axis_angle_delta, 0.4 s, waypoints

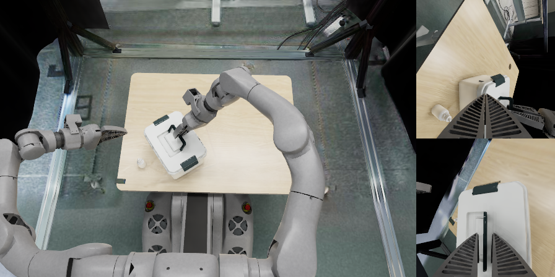R 506 80 174, -11 51 -85, 50 -71 -49, 25. L 503 295 193, 40 -69 -60, 34 -50 80, 0. Camera 28 -40 1308, 38 0 -93, 2 -100 1

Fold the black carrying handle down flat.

right position: -1.2 2.0 1.7; rotation: -0.90 0.13 -0.41 0.1; gripper: 2.6
left position: 0.0 0.0 0.0; rotation: 0.64 0.73 -0.22 0.1
